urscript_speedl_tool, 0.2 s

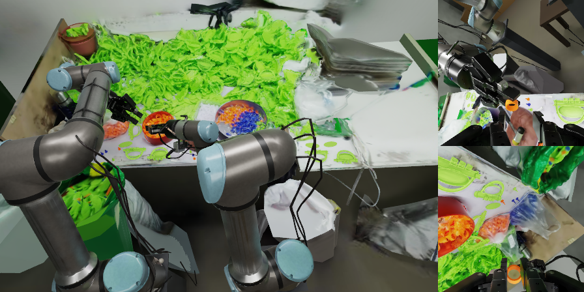R -303 820 619, -84 40 37, -54 -58 -61, 20. L -355 796 650, 77 56 -30, -62 77 -16, 40. Camera 1037, -2 84 54, 100 2 0

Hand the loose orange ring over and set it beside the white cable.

speedl(in_tool([-0.025, 0.045, -0.109, 0.23, -0.11, 0.53]), a=5) # right
rq_move(254) # right
speedl(in_tool([0.040, -0.014, -0.107, -0.14, -0.01, -0.06]), a=5) # left
rq_move(141) # left
